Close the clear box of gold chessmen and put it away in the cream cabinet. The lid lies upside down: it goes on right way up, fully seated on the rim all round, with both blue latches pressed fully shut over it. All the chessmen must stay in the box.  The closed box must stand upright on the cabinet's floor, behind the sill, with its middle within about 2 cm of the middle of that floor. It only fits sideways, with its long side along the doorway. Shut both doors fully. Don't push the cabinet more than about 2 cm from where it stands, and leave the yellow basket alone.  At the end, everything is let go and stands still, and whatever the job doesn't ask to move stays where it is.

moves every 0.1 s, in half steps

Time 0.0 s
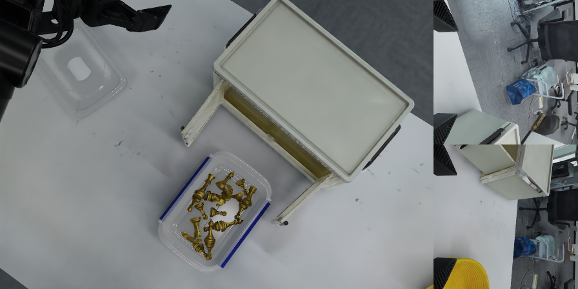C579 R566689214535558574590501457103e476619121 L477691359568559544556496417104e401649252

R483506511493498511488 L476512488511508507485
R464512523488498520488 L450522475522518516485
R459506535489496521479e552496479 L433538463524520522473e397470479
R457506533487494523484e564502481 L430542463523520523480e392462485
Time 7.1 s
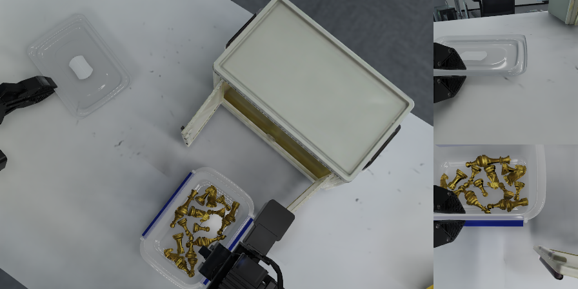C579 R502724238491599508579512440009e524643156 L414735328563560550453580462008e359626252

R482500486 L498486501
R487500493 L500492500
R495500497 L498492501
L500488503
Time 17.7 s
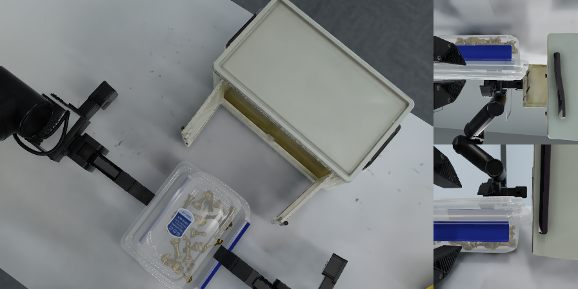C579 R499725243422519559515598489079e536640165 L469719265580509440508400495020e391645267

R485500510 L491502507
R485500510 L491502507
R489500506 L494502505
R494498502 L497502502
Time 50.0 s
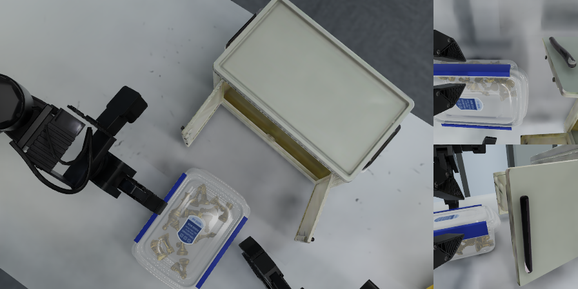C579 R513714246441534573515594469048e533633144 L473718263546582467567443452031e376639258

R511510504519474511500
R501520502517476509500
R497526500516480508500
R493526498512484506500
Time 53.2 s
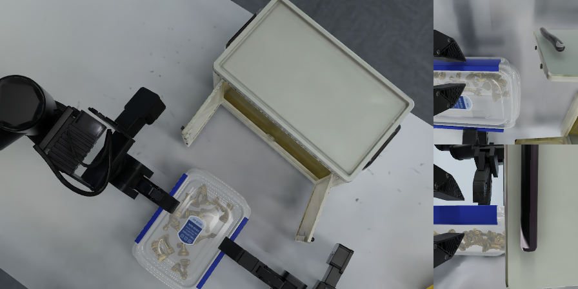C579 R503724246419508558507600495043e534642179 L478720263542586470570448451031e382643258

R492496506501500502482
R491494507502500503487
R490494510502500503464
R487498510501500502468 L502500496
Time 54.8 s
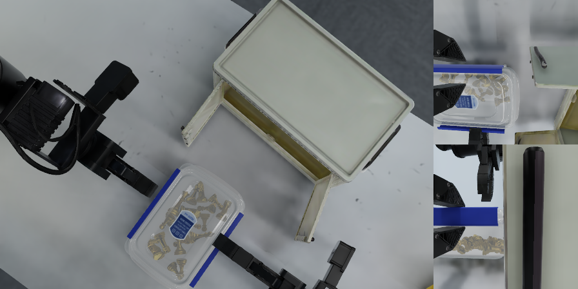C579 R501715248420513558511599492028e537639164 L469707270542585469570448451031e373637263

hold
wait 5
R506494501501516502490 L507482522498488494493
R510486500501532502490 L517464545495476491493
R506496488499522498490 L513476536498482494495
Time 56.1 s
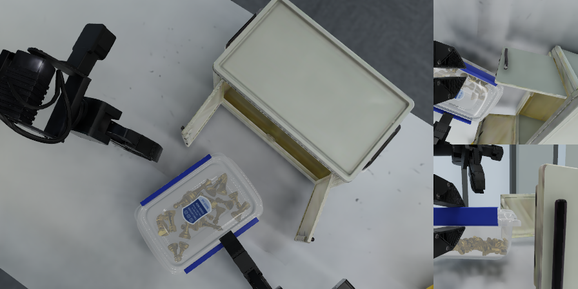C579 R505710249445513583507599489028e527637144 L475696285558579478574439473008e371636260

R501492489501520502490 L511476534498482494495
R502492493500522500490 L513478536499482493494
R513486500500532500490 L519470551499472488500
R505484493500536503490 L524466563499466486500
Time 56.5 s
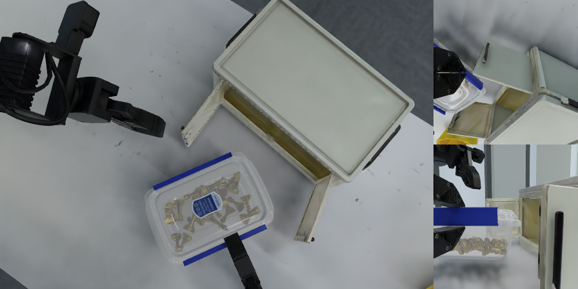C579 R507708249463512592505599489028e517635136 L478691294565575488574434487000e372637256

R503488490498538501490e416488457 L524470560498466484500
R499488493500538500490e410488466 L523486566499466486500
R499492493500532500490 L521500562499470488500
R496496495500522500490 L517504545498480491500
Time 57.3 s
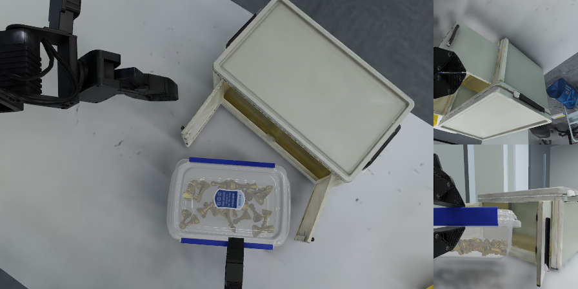C579 R510704248511512599499599488028e488631129 L483689308574567504567426505000e377641250

R500496513500528500490
R498498524500516500490
R504500525500510500490e504512512
R503500520500508500490e516512508
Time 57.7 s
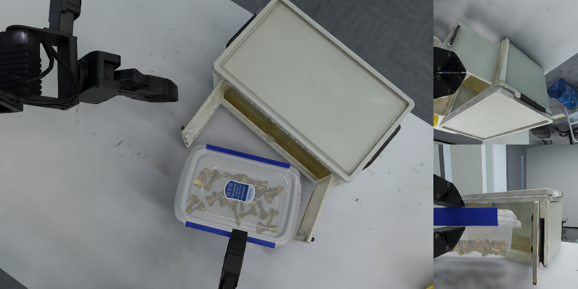C579 R512704252524513596497599488028e481632132 L483689308574567504567426505000e376640250

R496500518500504500490
R496500518500504500490
R501500514502506499490
R501500514502506499490e516510508
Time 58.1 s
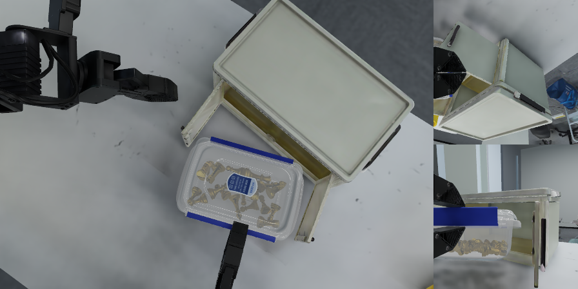C579 R512704254529512595496599488028e481633134 L483689308574567504567426505000e376640250

R500500516500504500490e522510506
R493500513
R495498507
hold
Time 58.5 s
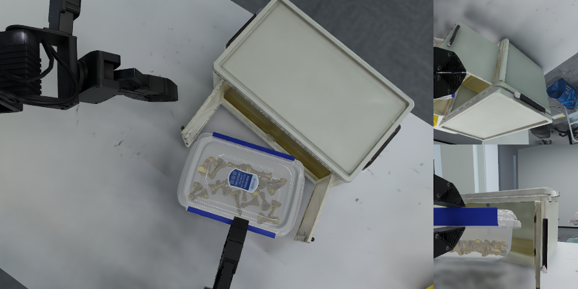C579 R512704256530513595495599488028e482635136 L483689308574567504567426505000e376640250

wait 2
R505494526499512498490
R514490550499524498490
R512488564503528500490
R515496565503528500490e477530574
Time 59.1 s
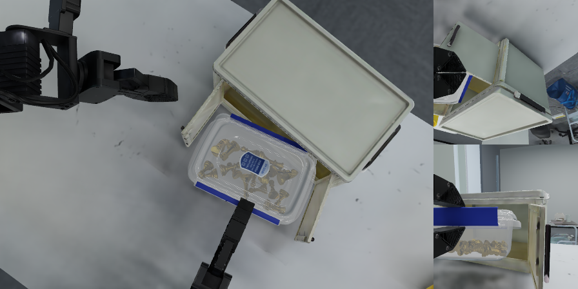C579 R516703265546513588494599488028e476638145 L483689308574567504567426505000e376640250

R516500566501528502490e502536580
R511498573502524499490
R512498574502524499490
R515500577503522498490
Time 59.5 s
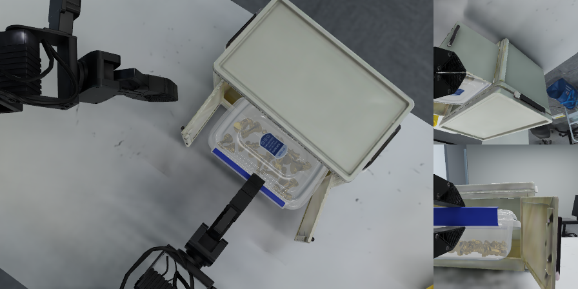C579 R521706275564516575489599489028e480645163 L483689308574567504567426505000e376640250

R521494582503510495490
R534490585504500492490
R533492558503500495490
R535498554503498495490
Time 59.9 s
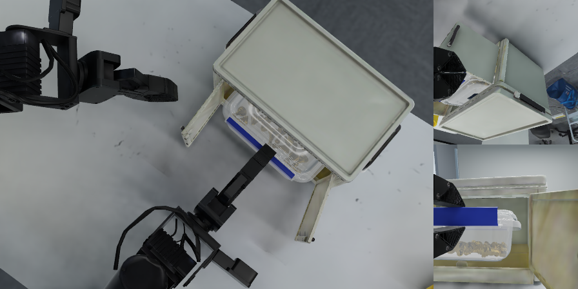C579 R526708288567514573490599490028e493649180 L483689308574567504567426505000e376640250

R539510553
R538502549501498494490
R533498545501496494490
R530506538
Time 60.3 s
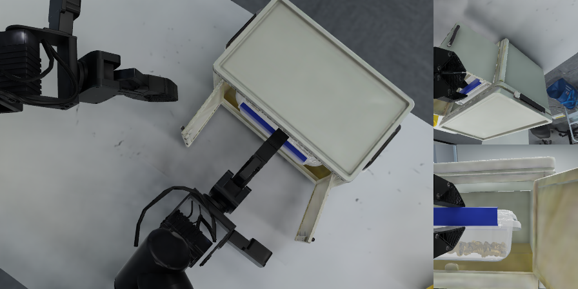C579 R533711295567514573490599490028e501648191 L483689308574567504567426505000e376640250

R527504535
R521500530
R510504520497498500490
R506512511494498502490
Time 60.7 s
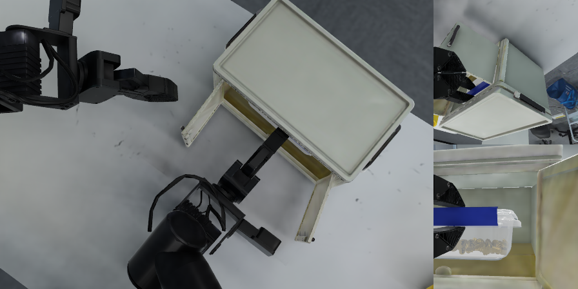C579 R536713299566515573489599489028e507646198 L483689308574567504567426505000e376640250

R504516505495500504490
R503512500495500504490
R501506504496498501490
R500510500497500502490
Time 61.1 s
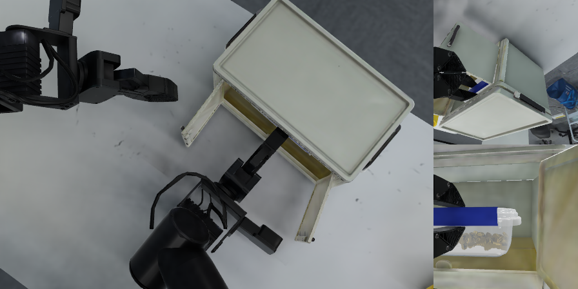C579 R536715300566519573487598486028e509646200 L483689308574567504567426505000e376640250

R499514498495500504490e492502493
R499518498494500505490
R499512496
hold
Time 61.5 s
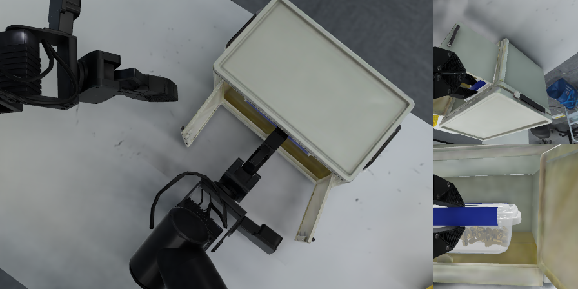C579 R536717300565522572485597483028e508646200 L483689308574567504567426505000e376640250

R500504497
R500504497
R500504497
R500504497
R500504497
R500504497
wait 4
R503508500500500500518
R505514503500500500518
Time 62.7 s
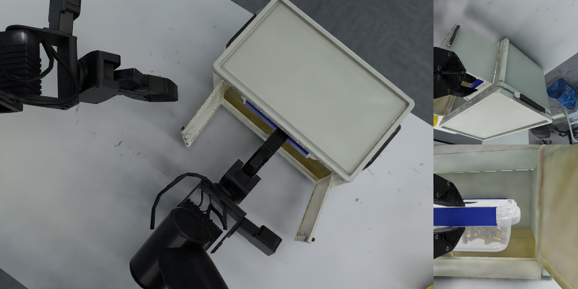C579 R536720299565525572483597482034e509646200 L483689308574567504567426505000e376640250

R487494487500500497516
R467474470503498495507
R462480474
R474476464498494501496e507516434
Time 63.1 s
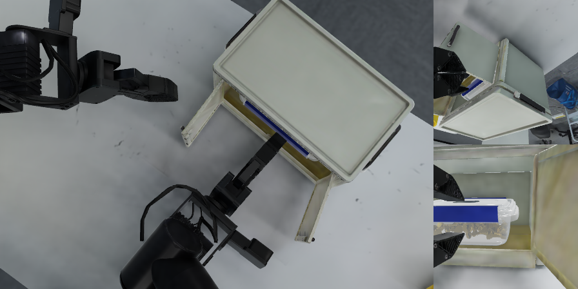C579 R531717293564524573485597481045e511647195 L483689308574567504567426505000e376640250

R480460455497488502500e529514414
R487478454498494504500
R499466463494488502488
R505450461491478505488
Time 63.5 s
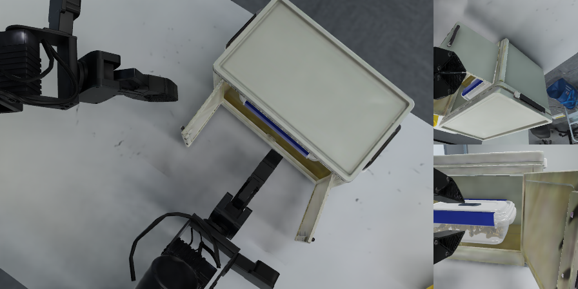C579 R529713283557532576483595473036e520647182 L483689308574567504567426505000e376640250

R513444462492478503491
R514444463492478503486
R514440463492474503488e597448449
R520446464493478501492e583448450
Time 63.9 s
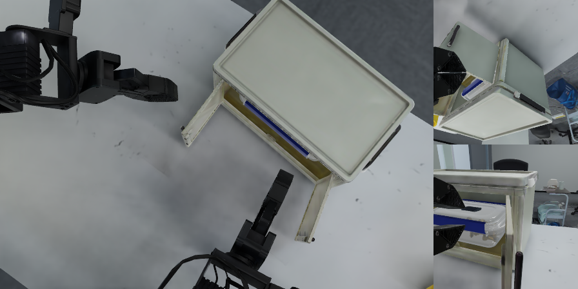C579 R532705273544540580486591462022e541637172 L483689308574567504567426505000e376640250

R523450464488476504490
R528446468485470507492
R530454487496480501494
R531456491496480501493
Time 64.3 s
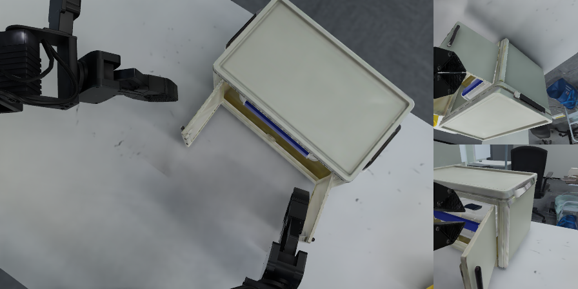C579 R537699266528551581489586450013e557622163 L483689308574567504567426505000e376640250

R532456483488470507495
R558452477485468504489e554376423 L500522500
R561456480487470503492e530388421 L500544500
R563482476488476501500 L499550498
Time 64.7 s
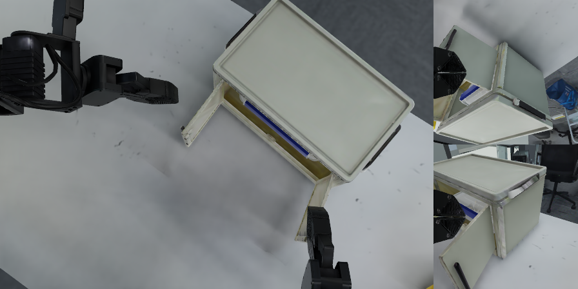C579 R544695259506563577497578437000e566601151 L483694308574567505567426504000e376640250

R563502476493482501500 L502540499
R556512477494486499500 L502534499
R534502491499492498500 L502520499
R520508502502496499500 L502516499
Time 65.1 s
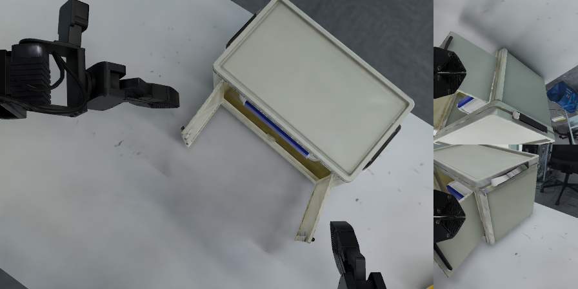C579 R552698254499567574502574433000e566594146 L483700308574567504567426505000e377641250

R507518505 L503516500
R505520503503496500500 L502516499
R498518501 L502512499e496498508
R501514504 L502512499e496498508
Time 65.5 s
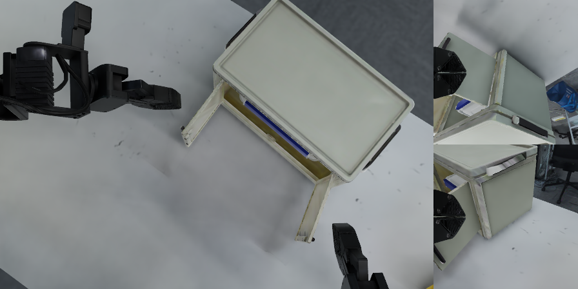C579 R554703253498567574502574433000e567596148 L484703308574567504567426505000e378641251

R497510505503496500500 L497512500
R497506505 L497510500
R499506506 L500508500
R498506507503496500500 L500508500
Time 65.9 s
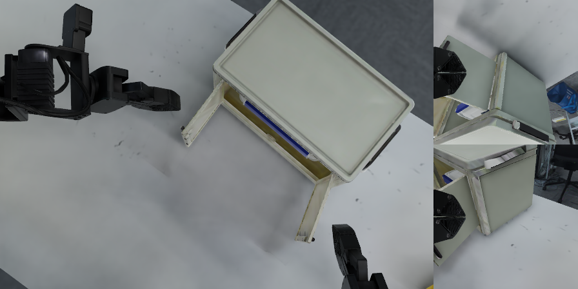C579 R555706253497568574503574432000e567597149 L483704308574567504567426505000e377641252

R497506505 L501508502
R498500507 L500506500
R495496507
R493494508
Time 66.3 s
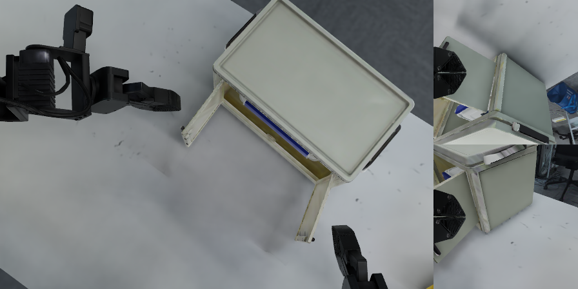C579 R555707253497568574503574432000e567597149 L483705308574567504567426505000e378641252

R493492508
R497494505
R497496505
R498496504
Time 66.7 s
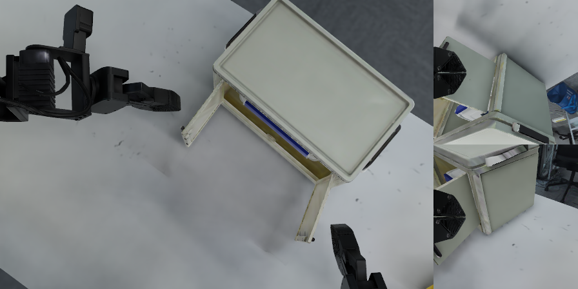C579 R554707253496567574504574433000e567598149 L483705308574567504567426505000e378641252

R500498503
hold
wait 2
R474500513500504500500 L522500486500498500500
R446500522500506500500 L541500471500496500500
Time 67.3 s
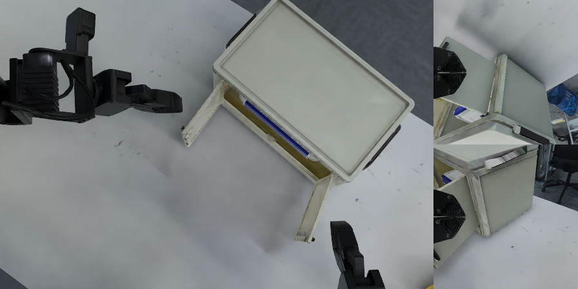C579 R552706255499567575503575433000e567599151 L485706306573568505568427506000e379642250

R443500514 L536494472
R445504515497504502500 L536494474499494498500
R443504524497510500500 L543498474500490500500
R443500522 L536494472e501500489
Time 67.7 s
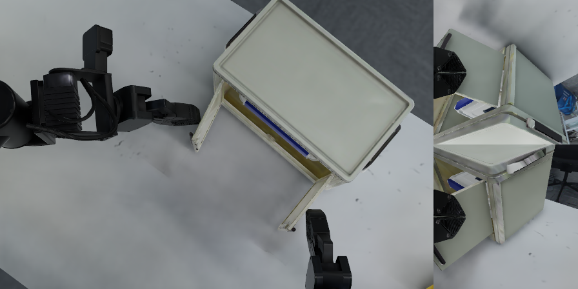C579 R542706260502567574500574433000e566605156 L493706301573568508567426509000e384644244

R453502527500506503500 L538494480499492498500e500500497
R461504541498512501500 L546500484501488502500
R459500535501506504500e483542524 L542496480500494500500
R472500539500506503500e480542523 L545492493500492497500e517508502
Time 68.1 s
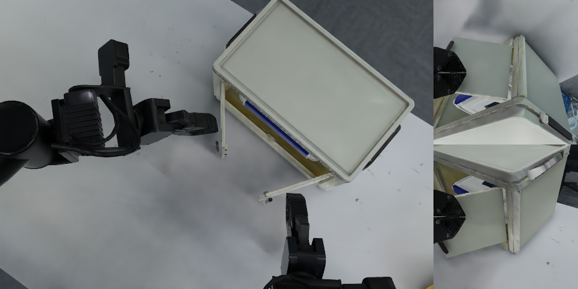C579 R535706267506567574496574433000e564613162 L501706299572568514567427514000e387645242

R481506553498512501500 L553494507502486499500e523510507
R480500546501508502500 L542496495499492498500
R491502537500508500500 L537496502499492498500
R507506538499512498500 L534500514500488500500e520508515
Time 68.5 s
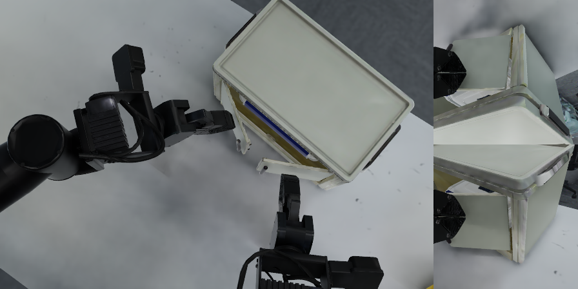C579 R533706276511567573491574434000e561619169 L509706300571568520565427519000e391647242

R500500543501510502500 L539496510499490498500e517508525
R502502529498506501500 L526498507500494500500
R506502521498504501500 L516498508
R510500520500504500500 L511498504e495500529
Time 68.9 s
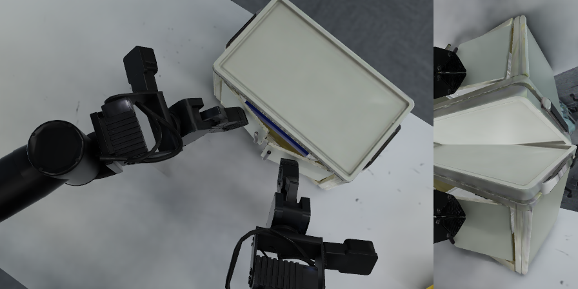C579 R534706282513567573488574434000e559622174 L514705301570568523564426523000e394648245

R509500518500504500500 L508498507e488498537
R507502515 L505500506
R509502511499504498500 L505500506
R509502511 L507500505
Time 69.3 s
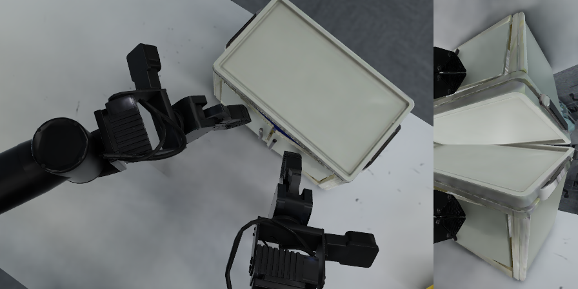C579 R535706285515567573487574434000e558623177 L515705302570568523564426522000e393648250

R506500511 L508500507e497500525
R510500510e498504497 L509498508e496498531
R507502505e496504495 L505498506
R503504500 L502498506
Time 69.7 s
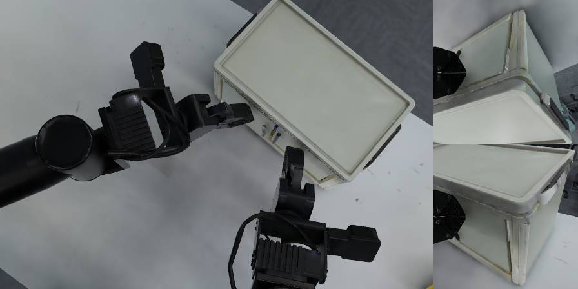C579 R536706287516567573487574434000e558624177 L516705303570568522564427522000e393648253

L501498504
L501498504
L501498504
L501498504
L500498503
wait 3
L502498506
L506498508
L505498506
